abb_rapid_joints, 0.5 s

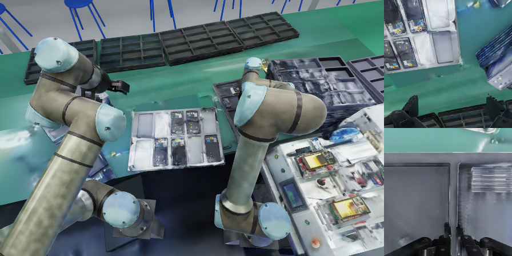R joints 82 -59 95 -125 -92 64, 637 -235 37, -2 -3 -100, 94 33 -3, 9. L joints 73 -127 112 -103 -82 -14, 371 331 421, 47 1 -88, 0 100 1, 88. Camera -115 10 976, 53 3 -85, 7 -100 0
T_ROB_R: MoveAbsJ [81.9,-59.3,95.2,-124.9,-92.2,63.5], vmax, fine, tool0;
T_ROB_R: g_MoveTo 8.9;
T_ROB_L: MoveAbsJ [72.6,-126.9,112.4,-103.1,-82.1,-14.5], vmax, fine, tool0;
T_ROB_L: g_MoveTo 87.6;

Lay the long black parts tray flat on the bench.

T_ROB_R: MoveAbsJ [81.8,-58.4,94.8,-125.0,-92.2,64.3], vmax, fine, tool0;
T_ROB_R: g_MoveTo 0.0;
